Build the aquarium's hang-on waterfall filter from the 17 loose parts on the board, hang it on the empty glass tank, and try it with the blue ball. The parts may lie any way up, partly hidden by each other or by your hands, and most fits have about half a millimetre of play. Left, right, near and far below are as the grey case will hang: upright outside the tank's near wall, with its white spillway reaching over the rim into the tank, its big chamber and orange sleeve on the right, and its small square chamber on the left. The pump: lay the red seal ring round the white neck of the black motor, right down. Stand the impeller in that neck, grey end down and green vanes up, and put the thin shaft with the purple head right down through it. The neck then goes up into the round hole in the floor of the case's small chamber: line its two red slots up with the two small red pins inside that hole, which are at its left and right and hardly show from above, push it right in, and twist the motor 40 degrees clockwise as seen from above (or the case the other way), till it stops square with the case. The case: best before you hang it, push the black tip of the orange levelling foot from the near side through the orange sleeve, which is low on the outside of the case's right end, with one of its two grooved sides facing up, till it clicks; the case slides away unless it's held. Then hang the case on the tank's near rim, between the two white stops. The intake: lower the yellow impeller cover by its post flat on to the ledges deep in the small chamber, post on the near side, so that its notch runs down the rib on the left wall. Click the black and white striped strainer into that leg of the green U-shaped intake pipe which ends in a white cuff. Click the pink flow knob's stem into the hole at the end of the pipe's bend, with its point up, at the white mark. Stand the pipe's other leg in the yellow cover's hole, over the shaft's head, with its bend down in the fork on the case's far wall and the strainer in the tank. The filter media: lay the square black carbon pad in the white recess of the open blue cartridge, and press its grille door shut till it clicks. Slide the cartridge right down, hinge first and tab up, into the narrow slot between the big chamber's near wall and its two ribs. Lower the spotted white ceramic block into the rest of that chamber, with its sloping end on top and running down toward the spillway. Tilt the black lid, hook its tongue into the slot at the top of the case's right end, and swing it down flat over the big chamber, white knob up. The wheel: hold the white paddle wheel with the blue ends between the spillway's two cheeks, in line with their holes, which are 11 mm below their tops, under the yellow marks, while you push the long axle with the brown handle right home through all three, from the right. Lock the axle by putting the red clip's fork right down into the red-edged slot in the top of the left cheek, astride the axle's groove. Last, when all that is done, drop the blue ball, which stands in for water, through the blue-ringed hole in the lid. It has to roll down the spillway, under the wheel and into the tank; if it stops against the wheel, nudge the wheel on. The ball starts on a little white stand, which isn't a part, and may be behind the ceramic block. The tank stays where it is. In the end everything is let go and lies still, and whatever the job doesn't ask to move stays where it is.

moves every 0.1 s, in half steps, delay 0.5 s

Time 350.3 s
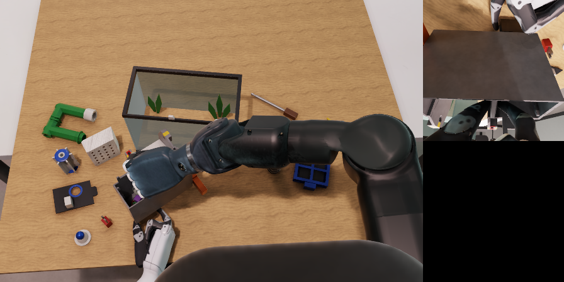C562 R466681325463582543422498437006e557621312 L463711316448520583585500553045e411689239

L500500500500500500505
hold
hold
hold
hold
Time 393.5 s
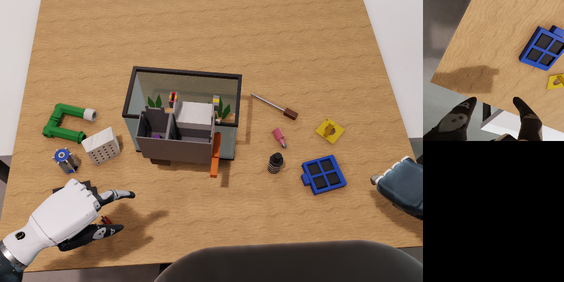C562 R585680317518596523436494576045e629665250 L464660302571567523535438571052e379645229

R512492501 L558514508476496464500
R508492500 L562514508476496466495
Re510462493 L566514508474498468495
Re513454491 L570514510472498472500
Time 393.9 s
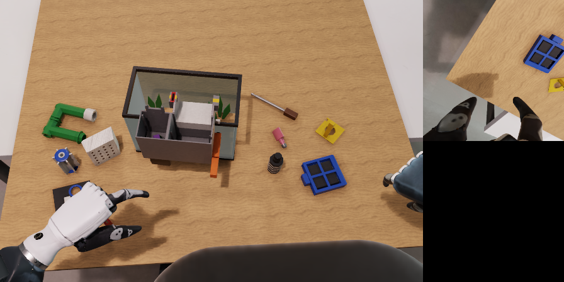C562 R586671314514598515434498575045e636650251 L471663303582555518523441577052e383656231

R510494501 L571514514470496474500
R506492502 L575512515469496478500
R502496500 L577512515469498480500
Re506472496 L556504509481500487500
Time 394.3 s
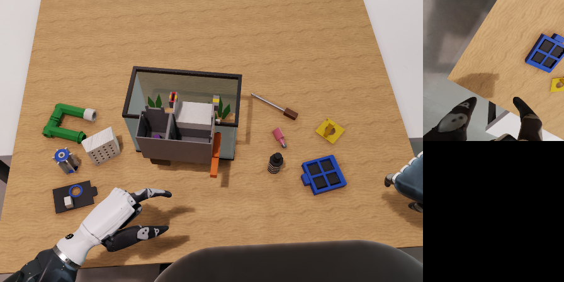C562 R587671314515598514435499576045e638644250 L481667304592538512508452588048e392670235

Re506468496 L551508515484502501500e492426624
R506492500 L559512524478498503500e513418641
R502492502 L557506519484502505500
L561498522488502507500
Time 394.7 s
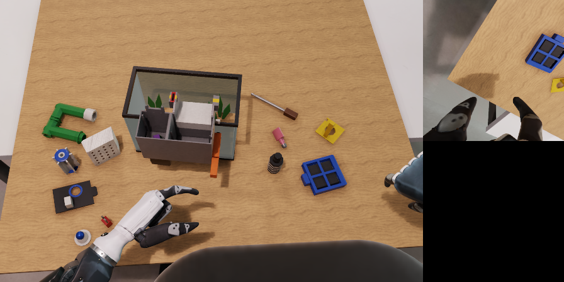C562 R587671314515598514435499576045e640639249 L494671307596525509497474597047e402680243

L567512524481498509500e563444612
L571510522485502511500
Re502486498 L573506526487500513500
Re502484498 L570514528487498517500e589444590
